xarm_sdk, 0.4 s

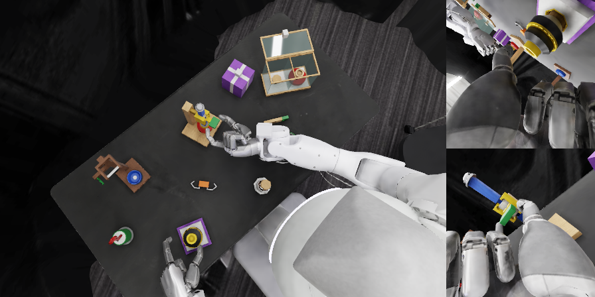R 530 -51 161, 94 4 33, 7 -99 -8, 49, tips -50 -68 201, -48 -127 200, -22 -77 98, -3 -78 93, 16 -85 82. L 310 292 103, 40 -64 -66, 84 54 0, 86, tips -61 46 199, -63 146 198, -28 75 100, -8 77 94, 9 86 86. Camera 335 103 996, 14 -13 -98, -69 -72 0
right.set_servo_cartesian([530.4, -51.5, 161.2, -14.4, -70.2, -162.2])
right.set_gripper_position(436)
right.move_thumb(-50.0, -67.7, 201.0)
right.move_index(-48.3, -126.7, 200.2)
right.move_middle(-22.3, -76.9, 98.5)
right.move_ring(-2.7, -78.0, 93.2)
right.move_little(16.0, -84.9, 82.4)
left.set_servo_cartesian([309.6, 291.8, 102.8, -179.6, 48.9, 123.1])
left.set_gripper_position(761)
left.move_thumb(-61.0, 45.8, 199.4)
left.move_index(-63.1, 145.6, 197.7)
left.move_middle(-27.6, 74.7, 99.6)
left.move_ring(-7.7, 76.6, 94.0)
left.move_little(9.4, 85.9, 86.0)

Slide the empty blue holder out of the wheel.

right.set_servo_cartesian([499.1, -63.4, 142.2, -11.3, -69.5, -165.5])
right.set_gripper_position(460)
right.move_ring(-2.7, -78.1, 93.1)
left.set_servo_cartesian([371.7, 228.5, 138.3, -179.1, 50.9, 120.9])
left.set_gripper_position(692)
left.move_thumb(-59.4, 49.4, 199.9)
left.move_index(-61.9, 142.8, 198.2)
left.move_ring(-7.7, 76.5, 94.1)
